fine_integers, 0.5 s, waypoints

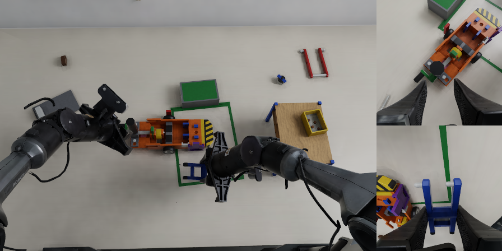R 220 -47 70, 7 44 -90, -100 4 -6, 42. L 323 163 116, 35 -36 -87, -72 -70 0, 40. Camera 3 3 850, 41 -1 -91, -2 -100 0
21987,-4705,6975,-19216,19647,3822,4187,32260,16262,11590,26315,-11099,7028,4047

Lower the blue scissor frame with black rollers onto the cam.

29189,1176,11601,-18287,18298,5202,26,33620,15635,9725,26350,-11138,7084,3949
